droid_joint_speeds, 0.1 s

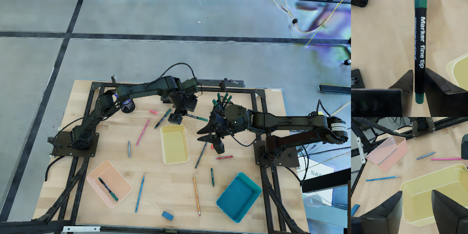R joints -7 63 40 -6 -15 12, 3 -105 216, -14 87 -48, 95 -2 -31, 28. L joints 22 133 122 -62 11 39, 157 -40 110, -8 -33 -94, -95 32 -3, 10. Camera -298 -6 1039, 42 1 -91, 5 -100 1

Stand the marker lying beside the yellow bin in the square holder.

[0.00, 0.00, 0.00, 0.00, 0.00, 0.00, 0.64, 0.00, -0.03, 0.03, -0.04, 0.00, 0.00, 1.00]
